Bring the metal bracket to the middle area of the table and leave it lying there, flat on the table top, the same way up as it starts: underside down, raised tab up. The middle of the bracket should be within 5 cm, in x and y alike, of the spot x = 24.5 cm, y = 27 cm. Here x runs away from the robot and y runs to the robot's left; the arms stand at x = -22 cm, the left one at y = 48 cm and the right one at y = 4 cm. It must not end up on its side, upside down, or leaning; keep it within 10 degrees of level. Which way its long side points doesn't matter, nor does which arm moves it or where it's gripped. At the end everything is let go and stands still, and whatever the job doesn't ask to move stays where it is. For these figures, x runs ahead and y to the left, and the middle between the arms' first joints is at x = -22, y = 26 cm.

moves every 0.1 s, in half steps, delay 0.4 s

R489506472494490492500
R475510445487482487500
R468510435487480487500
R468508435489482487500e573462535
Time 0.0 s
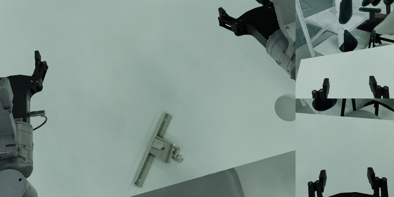C579 R550710341466560573591500542071e609698228 L443707314489527596599501511071e464698173

R475510436489482483500e579452548
R490504467496488488500
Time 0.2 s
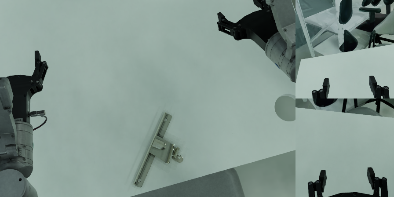C579 R548711337466564569589499545071e610698228 L443707314489527596599501511071e464698173

R488502466496488491500
R477510444490486489500
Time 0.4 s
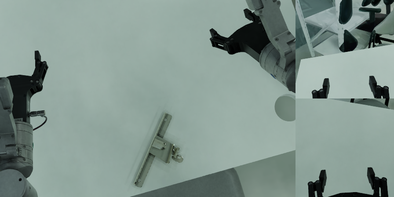C579 R544712330463569563586499552071e614696230 L443707314489527596599501511071e464698173

R471510436491482487500
R485504465496488491500e527468542
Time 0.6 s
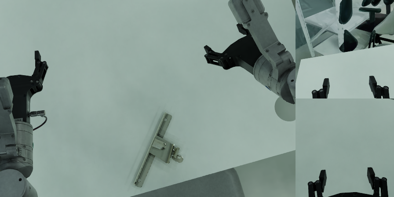C579 R542713324464573558583497555071e620692234 L443707314489527596599501511071e464698173

R486504467496490491500e517476539
R481510452493486486500
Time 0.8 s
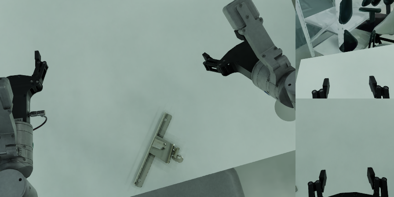C579 R541714321463575556581496558071e623690236 L443707314489527596599501511071e464698173

R469510437489482487500
R479502466495490494500e504480540
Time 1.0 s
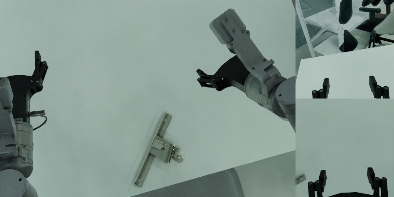C579 R537716313463579549576495564071e626687240 L443707314489527596599501511071e464698173

R480504468496488493500e499484538
R479510452494484487500
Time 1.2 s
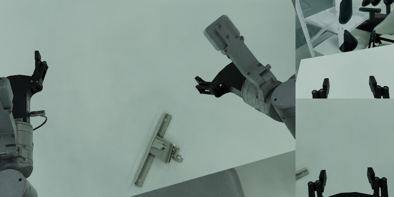C579 R536717309465582546574494567071e627685244 L443707314489527596599501511071e464698173

R469512437489482487500
R476504465493490495500e491486540
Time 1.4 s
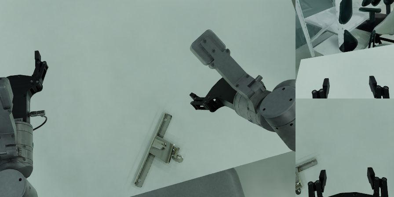C579 R533718303466585540570495571071e627684247 L443707314489527596599501511071e464698173

R479504470497490495500
R477514453493486490500
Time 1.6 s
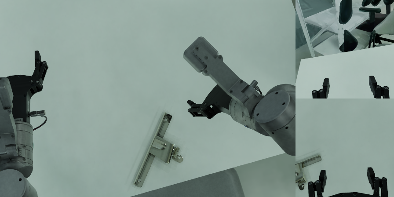C579 R532719300467586538568494573071e627683250 L443707314489527596599501511071e464698173

R473516444491482487500e477422616
R487504482500490491500e482436585
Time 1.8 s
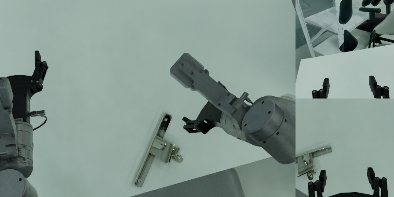C579 R529721292469590531562495578071e624683255 L443707314489527596599501511071e464698173

R486506489500490491500
R481518467493488490500
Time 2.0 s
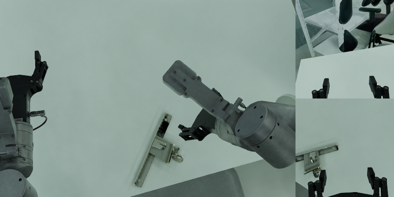C579 R526723287469591527559496581071e624679261 L443707314489527596599501511071e464698173

R475518463494486492500
R480512472496488493500
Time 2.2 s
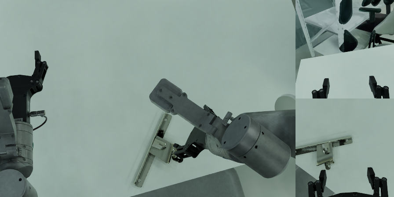C579 R524725281472593522555497584071e622673271 L443707314489527596599501511071e464698173

R487508482497494495500e470476535
R488510490498494496500
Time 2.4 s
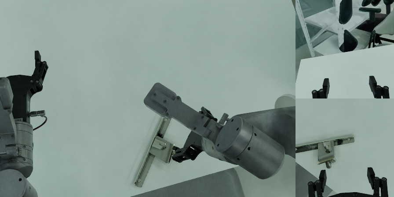C579 R523726278474595519552497586071e619670276 L443707314489527596599501511071e464698173

R489514492496492497500
R493516490496492496500e478476524
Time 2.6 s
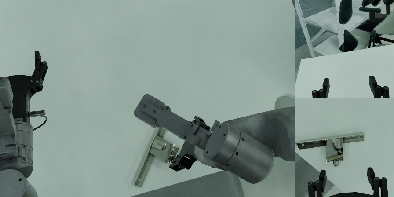C579 R521728274476596515548498588071e615668280 L443707314489527596599501511071e464698173

R494512492497494495500e477468531
R494508501500496496500
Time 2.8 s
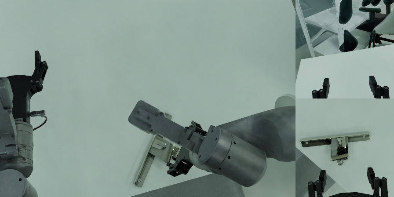C579 R520729272478597514546498589071e612667282 L443707314489527596599501511071e464698173

R492508497498496496500
R494512492496494497500e479474521
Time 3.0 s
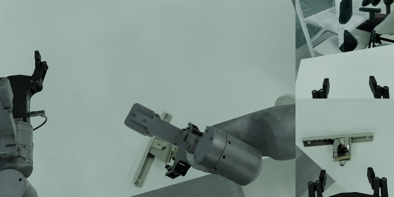C579 R519731271479597511543499590071e610666284 L443707314489527596599501511071e464698173

R495508494e479464526
R497500508
